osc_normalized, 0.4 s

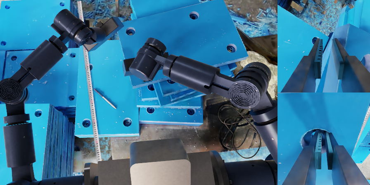R 429 4 326, 15 13 -98, -15 98 11, 6. L 629 110 315, 52 -24 -82, 35 -82 46, 13. Camera 45 33 1269, 30 -1 -95, -8 -100 -1

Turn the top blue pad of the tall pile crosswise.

[0.097, 0.055, -0.001, 0.029, 0.007, -0.127, 0.84, 0.136, -0.045, -0.005, 0.049, -0.057, -0.086, 0.68]
